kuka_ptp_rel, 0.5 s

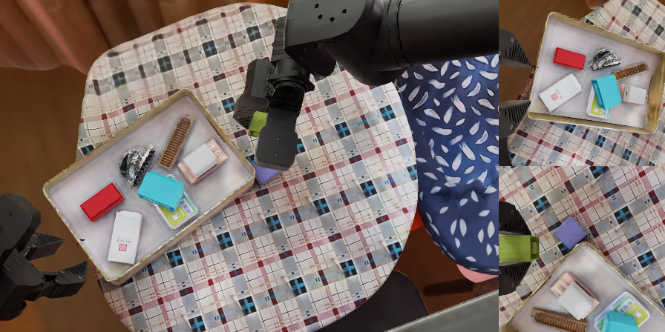R joints -74 -27 115 -79 11 -1 50, 437 -68 79, 5 9 -99, 48 87 11, 32. L joints -47 81 -80 -121 47 41 -16, 320 269 136, 17 -30 -94, -87 -50 0, 44. Camera 155 52 970, 24 -8 -97, -34 -94 0

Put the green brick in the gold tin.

R: PTP_REL {A1 0.69, A2 0.92, A3 -3.61, A4 -3.23, A5 -3.89, A6 10.47, A7 1.59}
R: GRIP(0.0)
L: GRIP(44.1)
